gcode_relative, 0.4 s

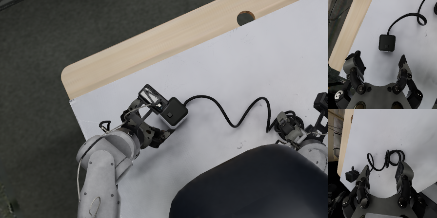R 231 -310 114, 55 -23 -80, -77 -51 -38, 72. L 386 -11 105, 29 -60 -75, -90 -43 -1, 96. Camera 179 62 1340, 17 -8 -98, -42 -91 0

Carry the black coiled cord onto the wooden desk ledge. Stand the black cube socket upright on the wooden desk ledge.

T1 G91 G1 X-10.2 Y-2.6 Z-5.4 A1.1 B0.6 C-2.7 S71.7
T2 G91 G1 X-3.7 Y-11.7 Z-4.4 A0.1 B0.4 C-2.4 S95.5
